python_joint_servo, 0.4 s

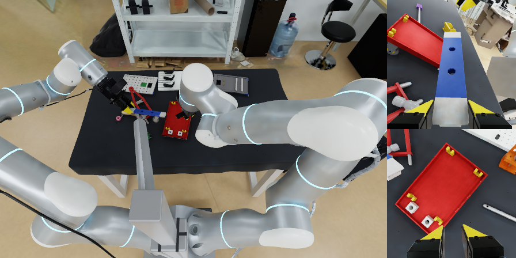R joints 79 -42 -39 136 -33 64 35, 475 -28 165, 30 9 -95, 54 -84 9, 19. L joints 29 -27 -18 98 13 11 85, 531 260 137, -37 -65 -67, -91 11 40, 36. Camera -115 -42 965, 55 -1 -84, 1 -100 2
right.servo_j([1.376, -0.740, -0.685, 2.381, -0.579, 1.109, 0.617])
right.gripper.move(0.019)
left.servo_j([0.509, -0.469, -0.309, 1.705, 0.231, 0.199, 1.479])
left.gripper.move(0.036)

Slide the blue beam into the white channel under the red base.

right.servo_j([1.415, -0.831, -0.702, 2.389, -0.524, 1.147, 0.788])
right.gripper.move(0.017)
left.servo_j([0.601, -0.380, -0.313, 1.775, 0.231, 0.284, 1.703])
left.gripper.move(0.000)
